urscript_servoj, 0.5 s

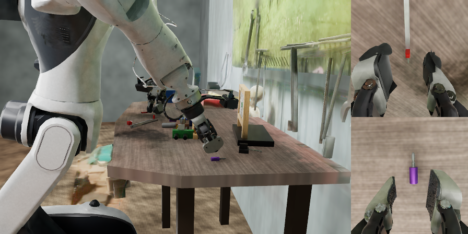R joints 5 -31 -37 -113 27 47 4, 415 -266 44, 50 -1 -86, -2 -100 0, 37. L joints -22 -48 57 -113 69 -35 -5, 256 204 47, -18 -19 -97, -72 69 0, 33. Camera 214 -1083 336, 10 97 -24, 99 -11 0
servoj([0.0813, -0.5393, -0.6414, -1.9644, 0.4703, 0.8250, 0.0658]) # right
rq_move(176) # right
servoj([-0.3787, -0.8317, 1.0023, -1.9711, 1.2105, -0.6134, -0.0882]) # left
rq_move(185) # left

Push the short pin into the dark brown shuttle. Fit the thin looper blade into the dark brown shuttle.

servoj([0.0360, -0.5589, -0.6402, -1.9248, 0.4795, 0.8020, 0.0348]) # right
rq_move(199) # right
servoj([-0.3227, -0.8576, 1.0016, -1.9253, 1.2298, -0.5754, -0.0737]) # left
rq_move(212) # left
